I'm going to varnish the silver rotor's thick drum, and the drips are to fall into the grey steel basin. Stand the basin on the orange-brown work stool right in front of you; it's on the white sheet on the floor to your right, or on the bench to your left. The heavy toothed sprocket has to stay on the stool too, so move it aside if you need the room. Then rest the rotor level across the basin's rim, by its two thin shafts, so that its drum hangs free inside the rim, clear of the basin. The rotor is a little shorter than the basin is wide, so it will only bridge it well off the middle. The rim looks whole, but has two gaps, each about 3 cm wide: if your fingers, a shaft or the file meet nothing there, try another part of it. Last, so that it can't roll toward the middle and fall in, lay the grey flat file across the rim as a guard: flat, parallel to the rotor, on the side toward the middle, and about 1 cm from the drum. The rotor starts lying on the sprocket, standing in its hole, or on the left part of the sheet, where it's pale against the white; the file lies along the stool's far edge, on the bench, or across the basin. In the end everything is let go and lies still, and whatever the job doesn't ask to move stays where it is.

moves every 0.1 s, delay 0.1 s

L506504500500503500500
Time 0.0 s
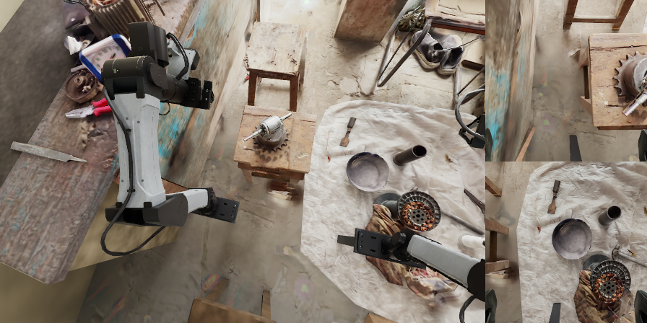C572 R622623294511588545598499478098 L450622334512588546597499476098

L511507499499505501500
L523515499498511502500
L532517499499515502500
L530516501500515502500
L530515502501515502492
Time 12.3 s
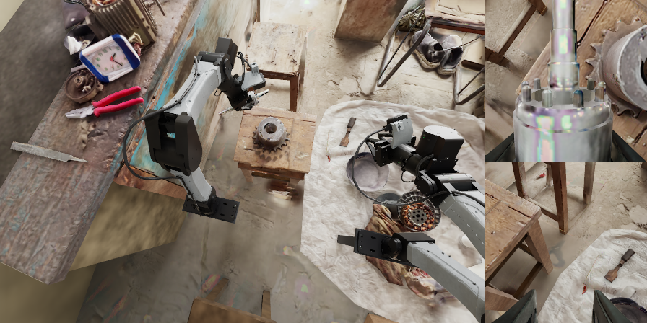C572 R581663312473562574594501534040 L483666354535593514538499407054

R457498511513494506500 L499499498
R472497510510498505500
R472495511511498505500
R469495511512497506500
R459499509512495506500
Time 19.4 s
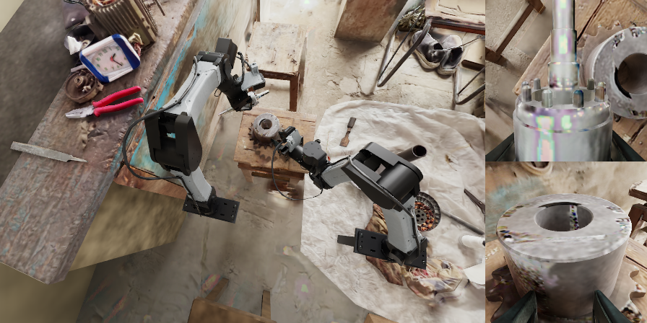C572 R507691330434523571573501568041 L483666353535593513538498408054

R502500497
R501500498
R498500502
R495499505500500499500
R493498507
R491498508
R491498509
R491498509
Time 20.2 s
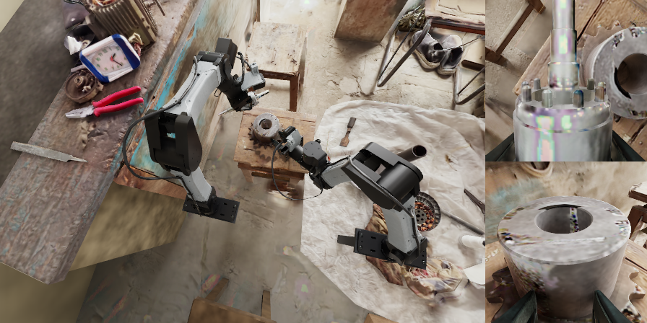C572 R507691330434523571573501568040 L483666353535593513538498408054

R491498508
R491497508
R491497508
R491497509
R490496510
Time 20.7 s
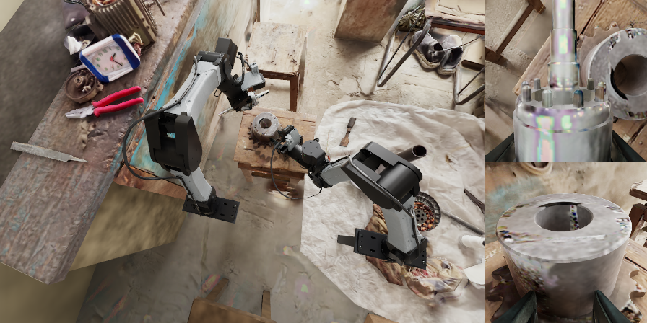C572 R507691331434524571573501568040 L483666353535593513538498408054

R489496510
R488495511
R488495511
R488495511
R488495511
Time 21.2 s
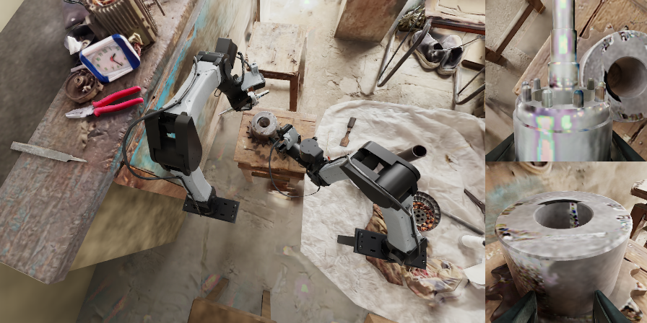C572 R505692332434525571573502568041 L483666353535593513538498408054

R488494511
R488494511
R488494511
R487493511
R487493511
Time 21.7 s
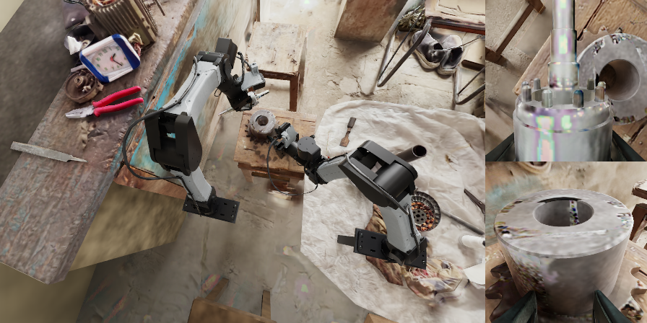C572 R504692334434525571573502568041 L483666353535593513538498408054

R487493511
R487492512503500500500
R487493512
R487492512503500500500
R487492512
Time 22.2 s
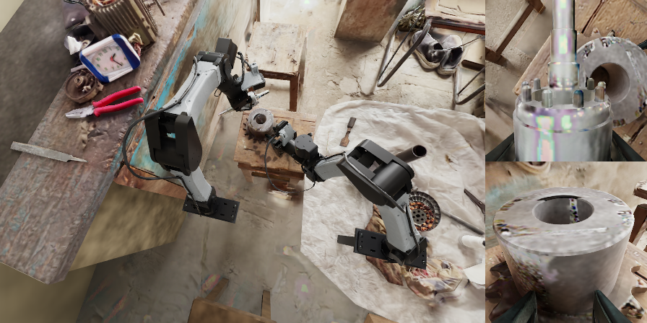C572 R502693336434525571573502568041 L483666353535593513538498408054

R487492512
R486491512
R486491512
R486491512
R486491512503500500500
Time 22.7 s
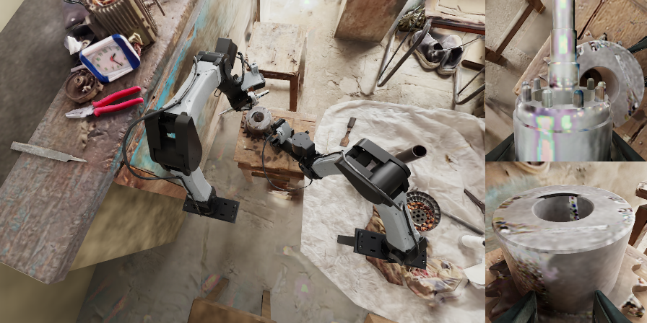C572 R500693338434526571573502568041 L483666353535593513538498408054

R486490512503500501500
R491481507503500501500
R496471501503500501500
R503457494504500501500
R509445488504500501500
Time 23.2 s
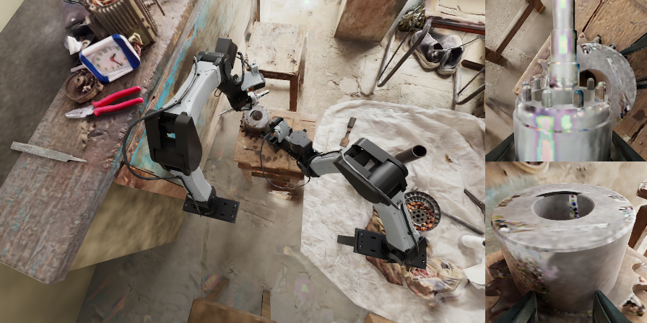C572 R499693340434526570573502568041 L483666353535593513538498408054

R511444485504500501500
R510455486
R507479490
R506497491498500496500
R504504493497500496500
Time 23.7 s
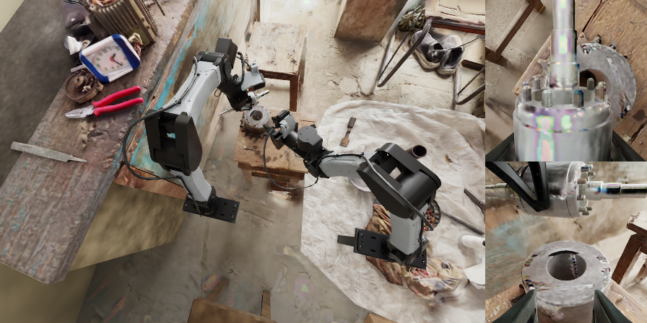C572 R501675337433519572573501568040 L483666353535593513538498408054

R504501494498500496500
R503498495499500497500
R503496495
R502495496
R500494498
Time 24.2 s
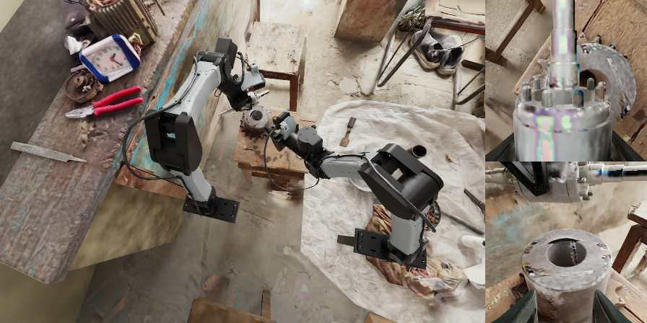C572 R502677336434524571573501568040 L483666353535593513538498408054

R500497499
hold
hold
hold
hold
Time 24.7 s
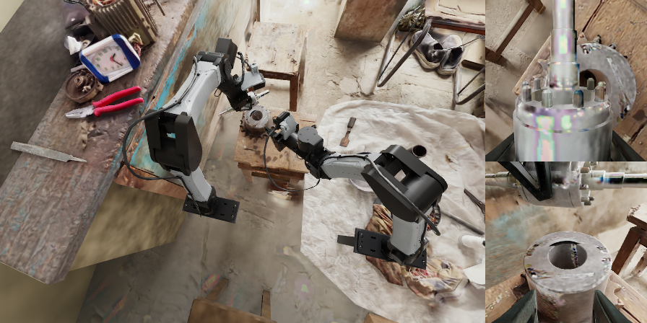C572 R502676335434524571573500568040 L483666353535593513538498408054

hold
R507501498500501499500
R514502495499501497500
R527502491499503495500
R536501489499505493500
R539501490499505492500
R542503492499506491500
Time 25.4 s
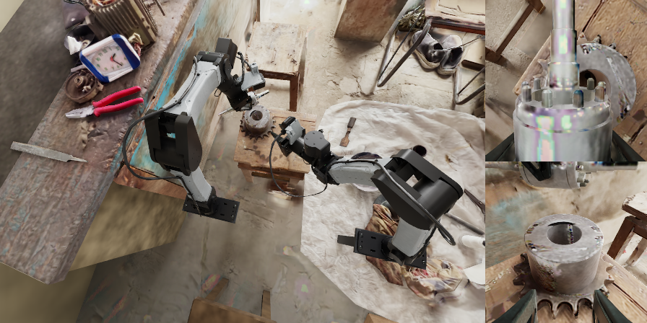C572 R509677330436529572574497567040 L483666353535593513538498408054

R543506491498506490500
R545509489497507490500
R533508493498505492500
R533509493498505492500
R535510491497505491500
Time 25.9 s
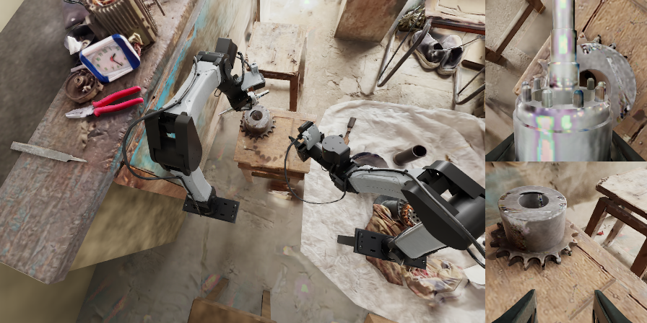C572 R524677325445536575578490562040 L483666353535593513538498408054

R543512487496506489500
R532508492497505492500
R532511493497504492500
R534517491496504491500
R540521487495505489500
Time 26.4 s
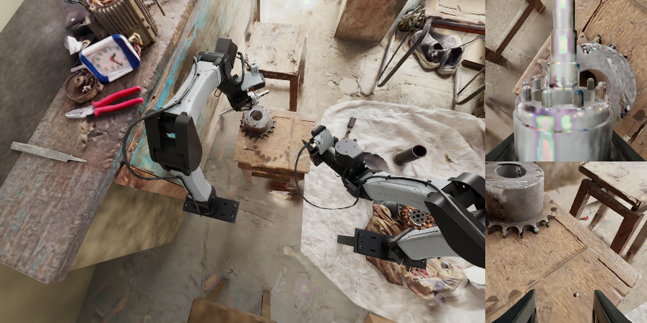C572 R537680321454543577580484558040 L483666353535593513538498408054

R540522486495505489500
R539523487494504489500
R537525488494504489500
R536529488493504488500
R534532487493503488500
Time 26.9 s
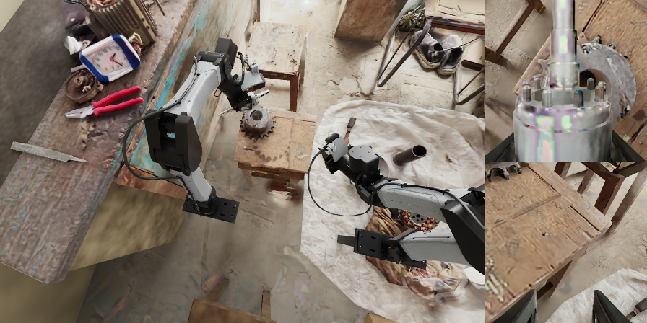C572 R553687315465554577581476554040 L483666353535593513538498408054

R533532488493503489500
R531535488493503489500
R529539489492503489500
R528542489492503489500
R527543490492503490500
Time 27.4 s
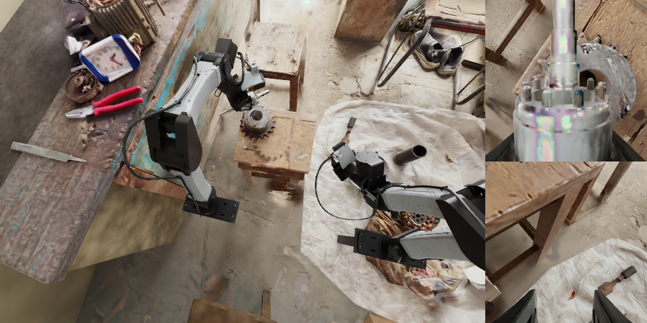C572 R565699310476565572579470553040 L483666353535593513538498408054

R526541492493502491500
R524541493493502491500
R517528496496501494500
R516528496496501494500
R518531496496501493500
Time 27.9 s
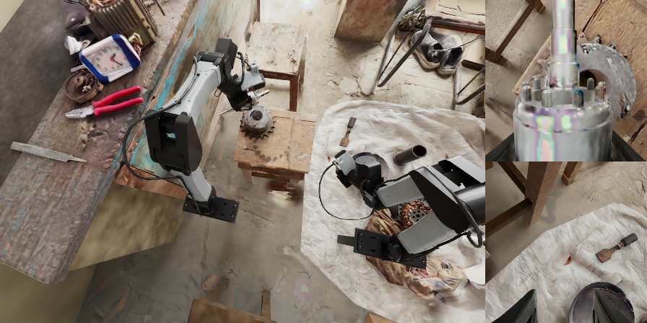C572 R574714305486574565577466554040 L483666353535593513538498408054

R522540493494502491500
R517532495495502493500
R517529498497502494500
R518529501497502494500
R522538497495503492500
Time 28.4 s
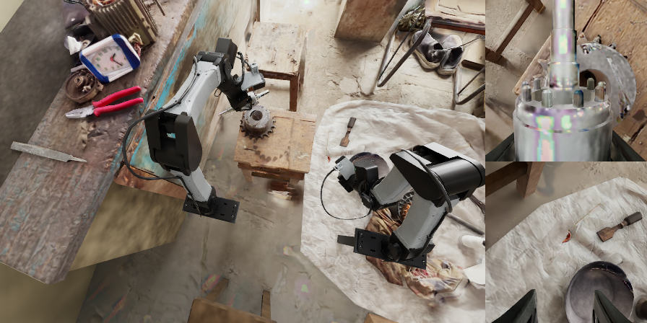C572 R581726302495580560575464556040 L483666353535593513538498408054

R517531496495502493500
R517531495495501493500
R519533495495502493500
R524542492493503491500
R519534490494502493500
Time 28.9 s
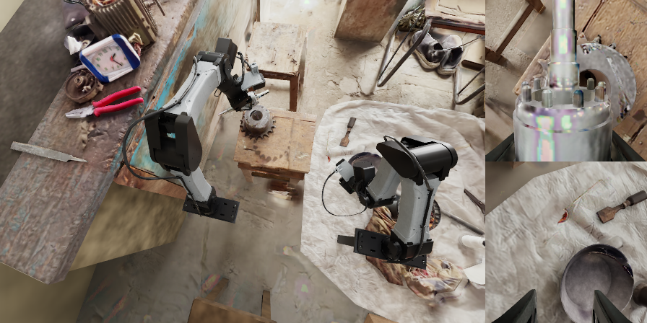C572 R587738300504584554572460556040 L483666353535593513538498408054

R519533490494502493500
R520535490494502493500
R524544487491502491500
R520535486492502493500
R520534484492502492500
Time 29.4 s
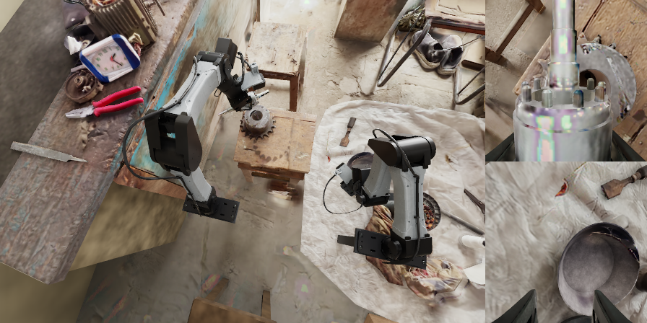C572 R594751299513587548570457557040 L483666353535593513538498408054

R521537482491502492500
R524546480489502491500
R520537481491502493500
R520536479490502492500
R521540476489502492500
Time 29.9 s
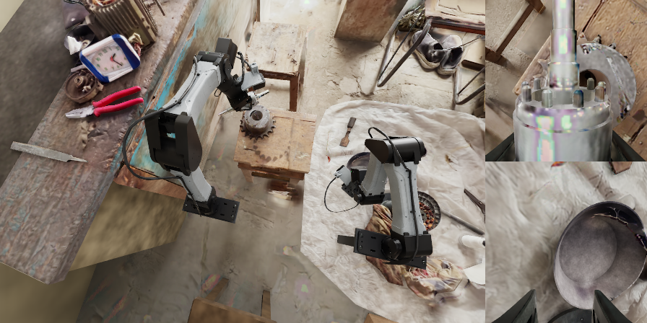C572 R601762298522587543567454558040 L483666353535593513538498408054

R523545476488503491500
R520538474488503493500
R517533475489502494500
R514531479490501496500
R513531481491501497500
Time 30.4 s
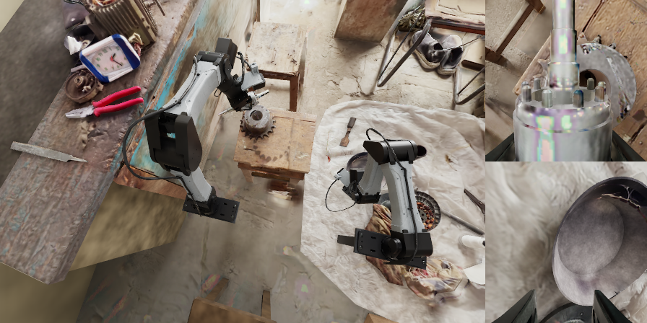C572 R607773297530587538565452559040 L483666353535593513538498408054

R512529479491501498500
R509526477491501498500
R507522477492501499500
R505520478492501499500
R506520479493501500500
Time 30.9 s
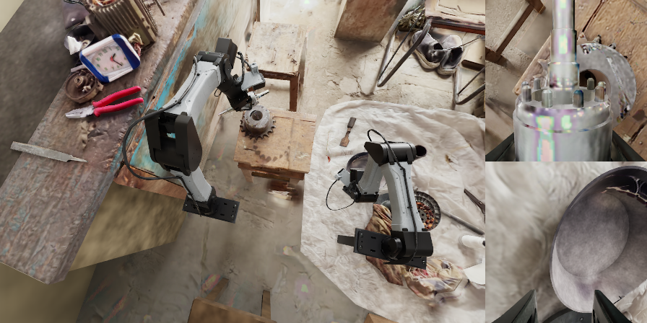C572 R610779298532587537564451560040 L483666353535593513538498408054

R506521481493501500500
R506522480493501500500
R504520479493500500500
R502518478493500501500
R501516477492501501500
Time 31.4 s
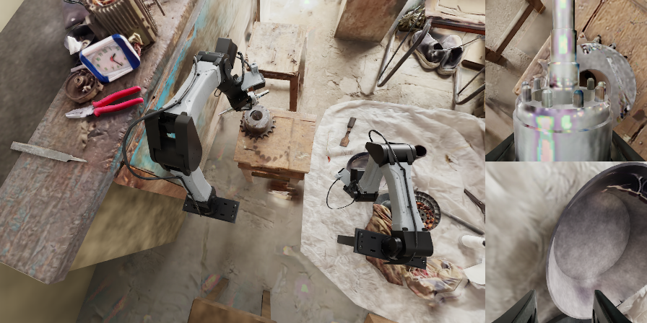C572 R612781299533587537563451560040 L483666353535593513538498408054

R500514478493501501500
R500514478493501501500
R500513478493501501500
R500513478493501501500
R500512480494501501500
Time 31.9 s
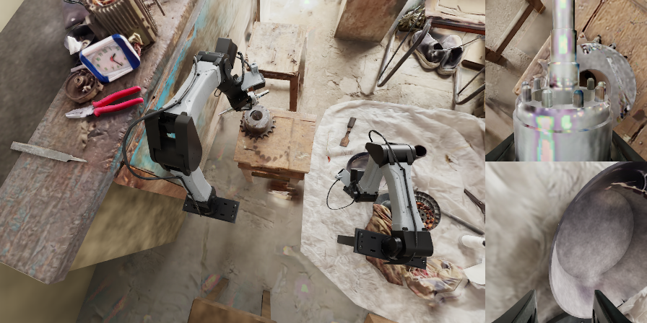C572 R612783297533588535563452561040 L483666353535593513538498408054

R500508487496501501500
R500503495
hold
R499500503
R499499502
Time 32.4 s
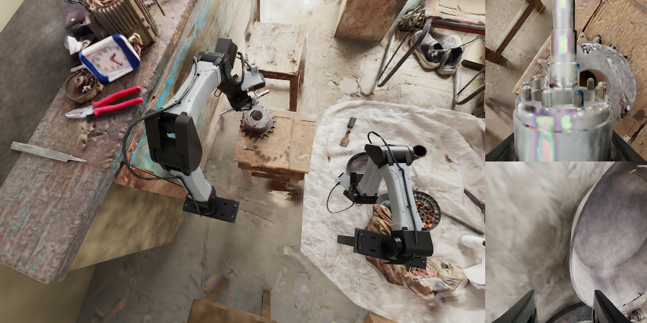C572 R612785292533589530564455563040 L483666353535593513538498408054

R500499502
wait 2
R502503502
R503506504501500499500
R508516508502500497500
R511524508502499496500
R514530507501499495500
